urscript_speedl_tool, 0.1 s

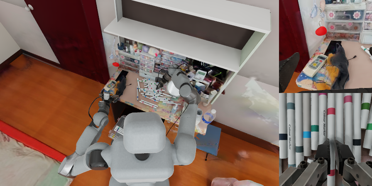R 185 1214 874, -34 94 7, 19 0 98, 11. L -210 1022 722, 9 23 97, 100 0 -9, 100. Camera 1235, 1 83 56, 100 -2 0

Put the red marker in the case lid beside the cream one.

speedl(in_tool([-0.003, 0.000, 0.009, 0.00, 0.00, 0.00]), a=5) # right
rq_move(212) # right
speedl(in_tool([0.000, 0.000, 0.000, 0.00, 0.00, 0.00]), a=5) # left
rq_move(0) # left
